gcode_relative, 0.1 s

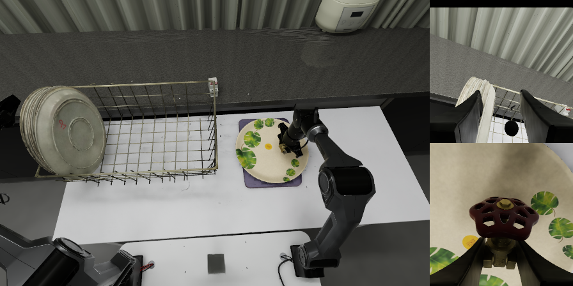R 388 -294 66, 4 1 -100, -95 -31 -4, 32. L 352 471 454, 96 -5 -29, 4 -95 31, 46. Camera 4 5 865, 47 -3 -88, -6 -100 0

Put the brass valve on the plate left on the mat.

T1 G91 G1 X-0.1 Y14.8 Z0.0 A0.1 B0.1 C2.0 S0.0
T2 G91 G1 X0.0 Y0.0 Z0.0 A0.0 B0.0 C0.0 S46.8
